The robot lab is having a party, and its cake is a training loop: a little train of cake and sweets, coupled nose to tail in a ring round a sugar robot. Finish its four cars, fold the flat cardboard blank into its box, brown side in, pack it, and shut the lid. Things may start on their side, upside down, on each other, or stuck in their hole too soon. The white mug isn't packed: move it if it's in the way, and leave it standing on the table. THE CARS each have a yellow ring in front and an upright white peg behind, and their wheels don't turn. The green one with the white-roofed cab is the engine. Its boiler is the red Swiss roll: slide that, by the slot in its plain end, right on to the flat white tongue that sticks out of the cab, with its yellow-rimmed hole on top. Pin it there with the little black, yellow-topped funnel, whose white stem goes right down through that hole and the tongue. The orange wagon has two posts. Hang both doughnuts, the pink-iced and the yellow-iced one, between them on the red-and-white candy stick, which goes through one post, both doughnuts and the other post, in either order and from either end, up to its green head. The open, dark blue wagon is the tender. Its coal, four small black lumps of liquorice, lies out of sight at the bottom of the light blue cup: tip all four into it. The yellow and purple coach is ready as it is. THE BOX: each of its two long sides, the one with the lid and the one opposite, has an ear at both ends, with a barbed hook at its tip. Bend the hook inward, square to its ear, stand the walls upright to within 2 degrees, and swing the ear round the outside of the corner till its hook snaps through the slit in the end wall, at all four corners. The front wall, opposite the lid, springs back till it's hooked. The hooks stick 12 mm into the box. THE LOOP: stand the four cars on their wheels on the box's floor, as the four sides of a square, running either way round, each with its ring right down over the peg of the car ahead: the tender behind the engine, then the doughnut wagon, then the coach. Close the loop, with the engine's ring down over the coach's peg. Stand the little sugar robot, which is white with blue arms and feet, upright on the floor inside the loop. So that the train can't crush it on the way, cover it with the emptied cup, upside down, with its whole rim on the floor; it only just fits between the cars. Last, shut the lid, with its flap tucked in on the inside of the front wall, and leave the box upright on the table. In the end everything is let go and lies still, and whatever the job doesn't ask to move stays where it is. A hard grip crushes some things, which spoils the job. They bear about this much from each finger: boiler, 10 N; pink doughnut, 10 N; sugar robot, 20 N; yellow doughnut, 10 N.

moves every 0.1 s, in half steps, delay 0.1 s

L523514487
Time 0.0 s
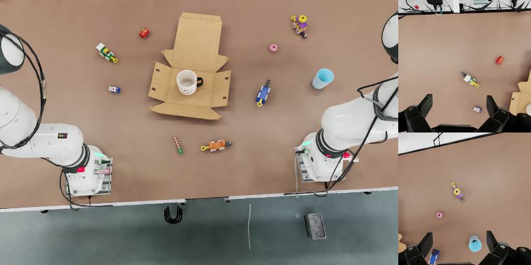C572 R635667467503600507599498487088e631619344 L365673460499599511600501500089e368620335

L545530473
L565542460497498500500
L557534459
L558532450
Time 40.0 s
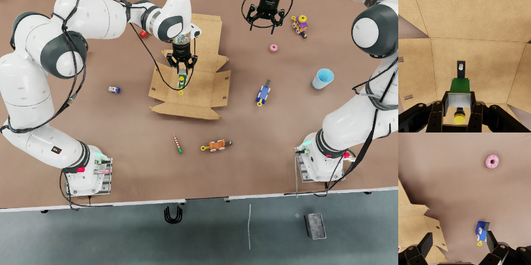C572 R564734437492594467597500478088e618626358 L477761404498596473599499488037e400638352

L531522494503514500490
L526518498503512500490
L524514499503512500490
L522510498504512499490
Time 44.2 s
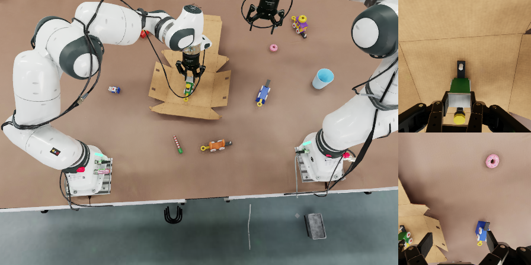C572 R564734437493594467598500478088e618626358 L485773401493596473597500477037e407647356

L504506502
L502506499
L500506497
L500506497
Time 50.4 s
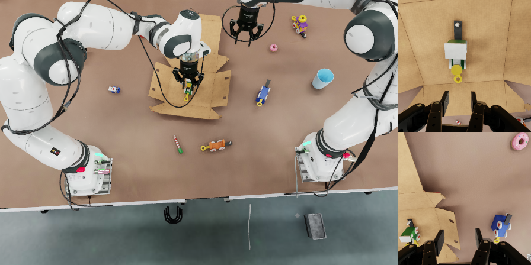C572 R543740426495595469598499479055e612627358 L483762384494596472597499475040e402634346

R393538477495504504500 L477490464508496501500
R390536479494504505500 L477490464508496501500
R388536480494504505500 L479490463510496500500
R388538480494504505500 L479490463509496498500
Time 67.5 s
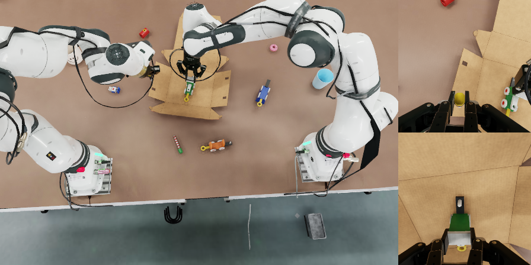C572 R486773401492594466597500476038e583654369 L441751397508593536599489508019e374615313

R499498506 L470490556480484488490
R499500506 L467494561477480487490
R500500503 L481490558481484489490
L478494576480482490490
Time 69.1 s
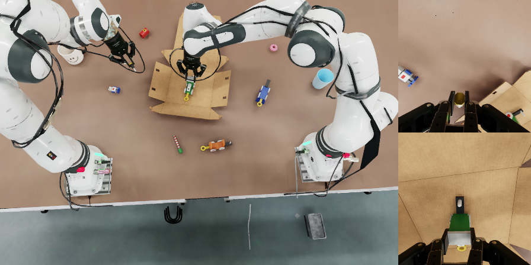C572 R486773402492594467597500476038e583654369 L415761417526595481582489557019e384623337

L460558605480484500490
L462558601480484500490
L468562593484486502490
L477560584490490503490
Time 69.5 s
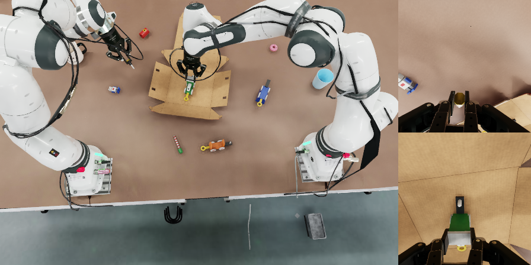C572 R486773402492594467597500476038e583654369 L409767424532591472576494565019e388631349

L485554572492494503490
L489546564495496504490
L490536559
L490532556499498506490
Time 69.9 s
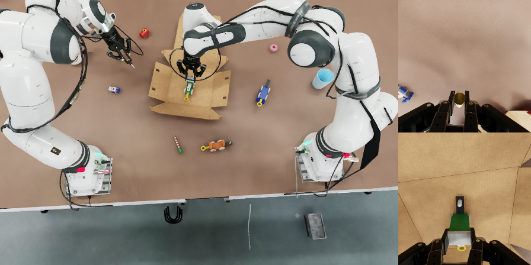C572 R486773402492594467597500476038e583654369 L408774429534588467573497568019e389638358

L488528553499498506490
L488528553499496506490
L486530551499496506490
L488528550499496506490
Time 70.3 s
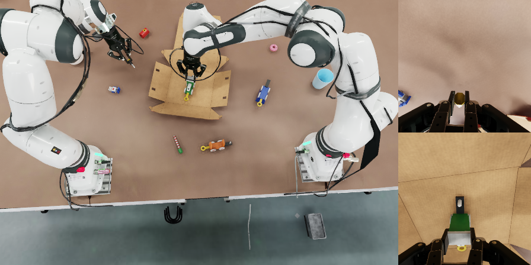C572 R486773402492594467597500476038e583654369 L408776430535587466573498569019e390641360

L488524547501498504490
L489520544502498506490
L490516543502498506490
L491514540502498506490
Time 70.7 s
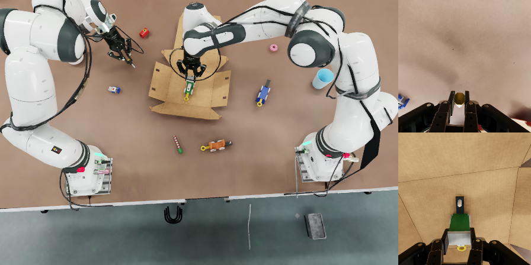C572 R486773402492594467597500476037e583654369 L407778431535587465572499569019e390643362

L491512540502498506490
L491512537502498506490
L495508529
L499502521
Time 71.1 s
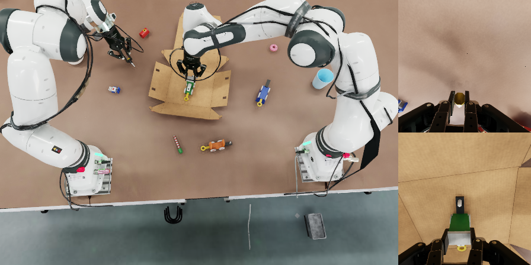C572 R486773402492594467597500476037e583654369 L406780434535587466571499570019e390645364

L500498510
L498494501
L498494497
L495494494
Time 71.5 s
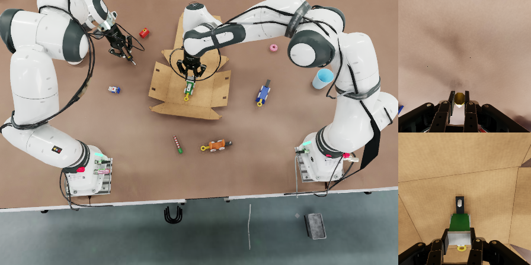C572 R486773402492594467597500476037e583654369 L407780437534588466571499570019e390647365

L495496494
L495496494
L496494495
L498494494
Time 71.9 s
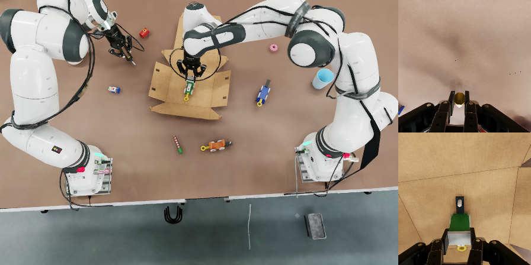C572 R486773402492594467597500476037e583654369 L406780437533588466571500570019e390647365

L499494496
L499494496
L499496496
L499496496
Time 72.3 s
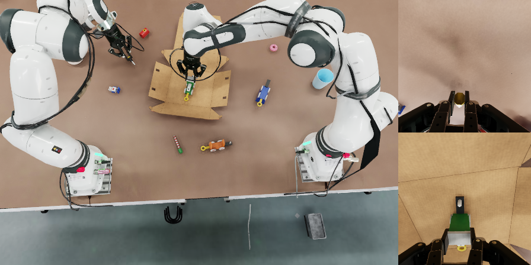C572 R486773402492594467597500476037e583654369 L406780437533588466571500570019e390647365

L499498496
L501500494
L499502496
hold
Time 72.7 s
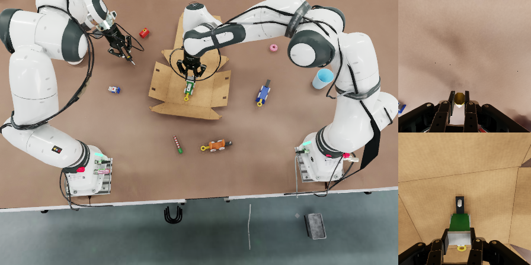C572 R486773402492594467597500476037e583654369 L406779436533588466571500570019e390646365

hold
hold
hold
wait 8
L501508502
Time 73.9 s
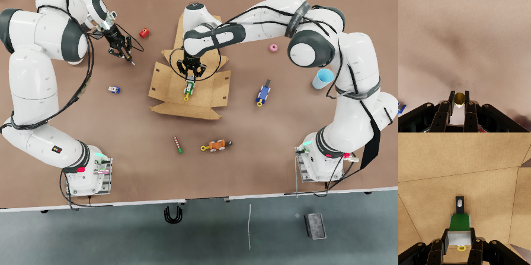C572 R486773402492594467597500476037e583654369 L406780436533588466571500570019e390646365

L500512500499500498490
L500518500
L500524500498500497490
L500528503
L499532506496500495490
L499528506
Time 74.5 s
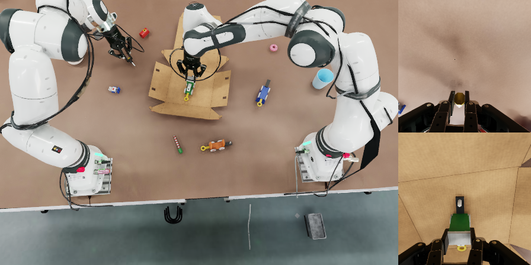C572 R486773402492594467597500476037e583654369 L406781435534587465571500570019e390646365

L500524510
L503518513
L504514515
L504512515
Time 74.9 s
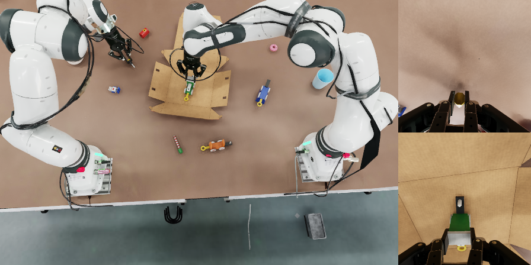C572 R486773402492594467597500476037e583654369 L406782434534587464571501570019e389647366

L504512515
L504512515
L506510511
L505506506
L506502501
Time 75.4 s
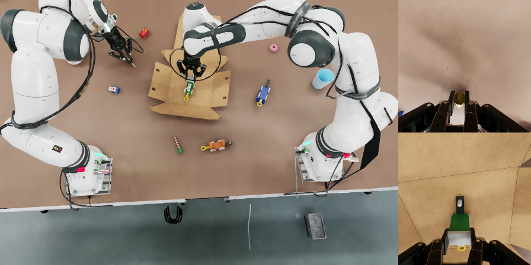C572 R486773402492594467597500476037e583654369 L406784436535587465571500570019e389649367

L504496499
L502494499
L500494497
L498496497
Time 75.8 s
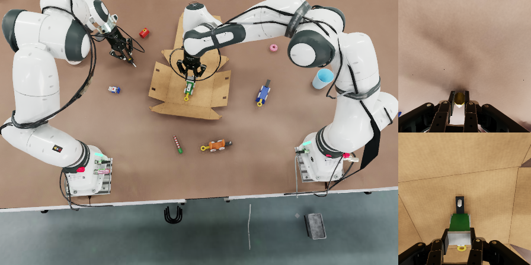C572 R486773402492594467597500476037e583654369 L406785437535586464571500570019e390650368

L499496496
L499496496
L499496496
L499496496
L499496496
L499496496500500500516
L499496496500500500516
L499496496500500500516
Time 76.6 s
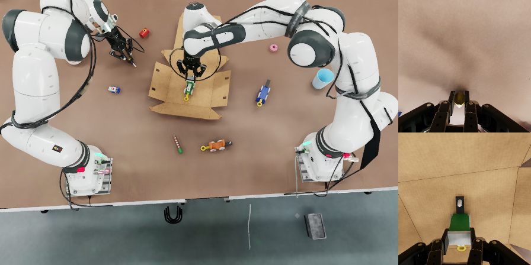C572 R486773402492594467597500476037e583654369 L406784437535586464571500570024e390650368

L499496496500500500507
L499498496
L499498496
hold
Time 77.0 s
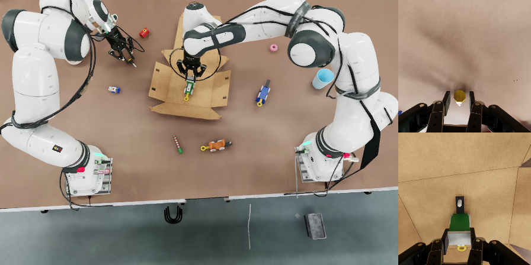C572 R486773402492594467597500476037e583654369 L406784436536586464571500570035e389650368

hold
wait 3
L490482510
L483464518
L476446524
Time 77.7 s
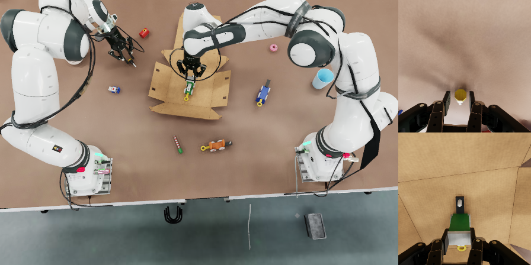C572 R486773402492594467597500476037e583654369 L406783436536586464571500570035e389649367

L470434530
L474450525
L479470519
L486492511496502505500
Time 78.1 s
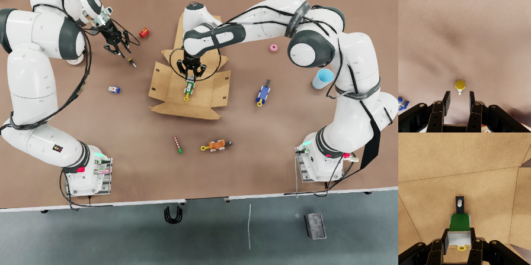C572 R486773402492594467597500476037e583654369 L404775439538586466571497571035e387646366

L489504506498502507500
L491506505498504507500
L491506505498504507500
L495506506496502505500
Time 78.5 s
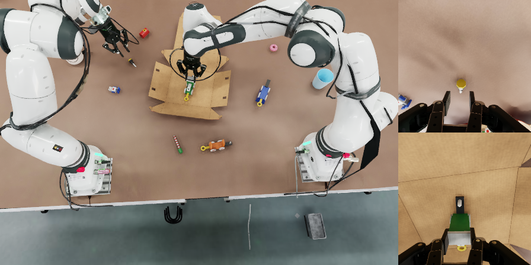C572 R486773402492594467597500476037e583654369 L403774439538586465571497570035e387645365

L498506507
L501508507
L499508506
L500508503
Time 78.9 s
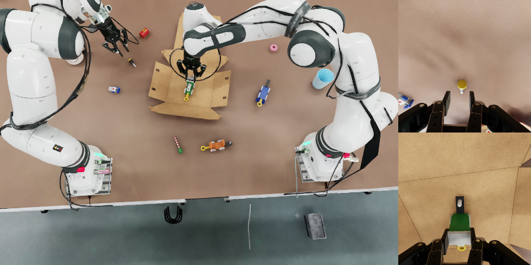C572 R486773402492594467597500476037e583654369 L402773440536586464572499570035e387646366

L498504501
hold
hold
L500494500
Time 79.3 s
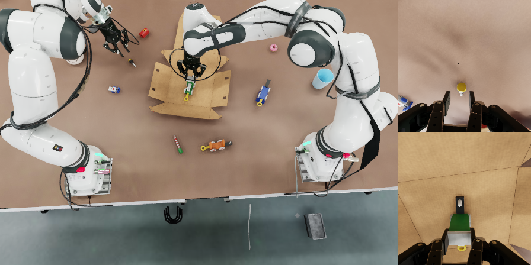C572 R486773402492594467597500476037e583654369 L402775440535586464572500570035e387647367

L502496499
L502496499
L503498498
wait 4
L507484512507514499518
L512470526513530500518
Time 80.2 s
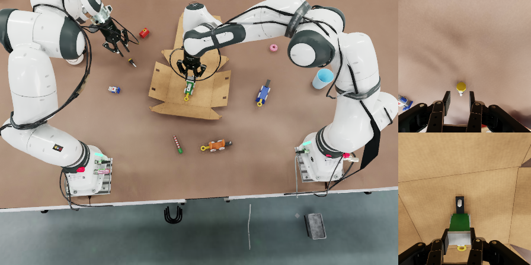C572 R486773402492594467597500476037e583654369 L402775441535586464572500569036e387647367

L521464540518542501517
L526466546520548500500
L528474546520552500500
L527482545520554500500
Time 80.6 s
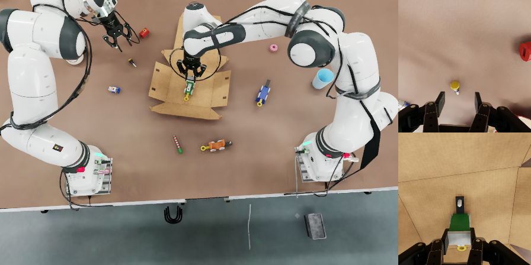C572 R486773402492594467597500476037e583654369 L405770446528589465583495555053e388647367

L526490546521554501500
L524496547521554501500
L525504552521554501500
L526508556522554503500
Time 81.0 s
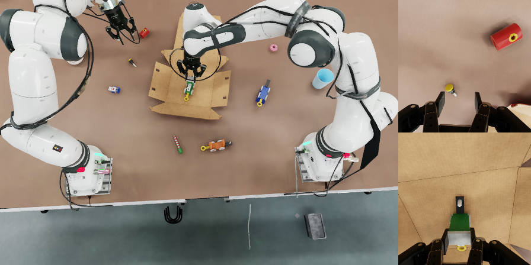C572 R486773402492594467597500476037e583654369 L408765452520593468594491532053e389648366

L525512559522554503500
L527512560522554503500
L528514559522556503500
L528512559522556503500
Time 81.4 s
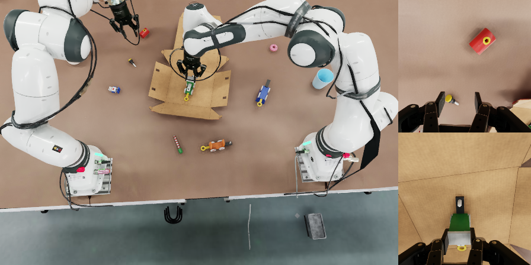C572 R486773402492594467597500476037e583654369 L411764458512596474599489505053e391650367

L528514559522556503500
L528514559521554501500
L528516559521554501500
L530516558521554501500
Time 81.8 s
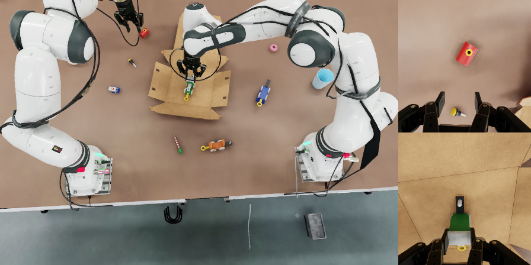C572 R486773402492594467597500476037e583654369 L414764465506598481598490482053e393651368

L529518556522552503500
L528520552520548502500
L525520542517542502500
L521522537514534502500
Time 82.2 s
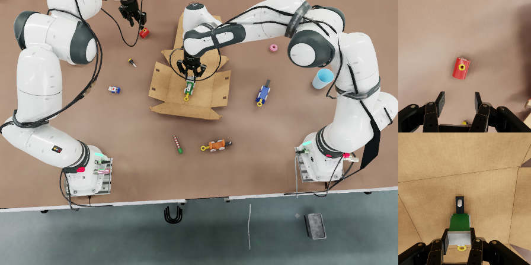C572 R486773402492594467597500476037e583654369 L418764472503599490590493458053e394653368

L517524532511528501500
L516524528510526503500
L515524526510524503500
L515524526510524503500
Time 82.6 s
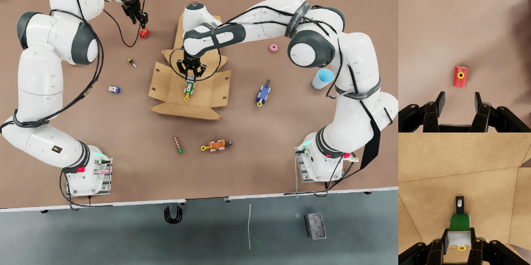C572 R486773402492594467597500476037e583654369 L420765476501600496583496445053e395654369

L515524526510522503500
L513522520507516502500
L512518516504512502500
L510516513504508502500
